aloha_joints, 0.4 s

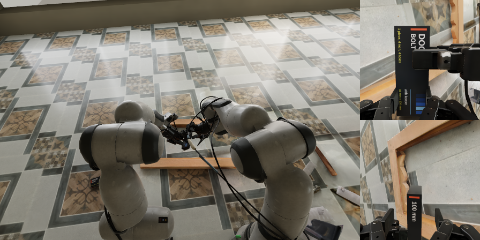R joints 43 17 -25 -128 81 134 -38, 521 64 156, 10 70 -70, -9 -70 -71, 68. L joints 3 10 -3 -135 -54 122 47, 463 82 153, -10 -70 -71, -10 -70 71, 44. Camera -127 70 1091, 63 4 -77, 4 -100 -2
[0.049, 0.178, -0.057, -2.349, -0.951, 2.126, 0.813, 0.49, 0.755, 0.295, -0.430, -2.237, 1.418, 2.340, -0.661, 0.76]

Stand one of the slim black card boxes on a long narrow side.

[0.049, 0.186, -0.057, -2.344, -0.950, 2.127, 0.815, 0.38, 0.754, 0.297, -0.428, -2.236, 1.418, 2.340, -0.661, 0.76]
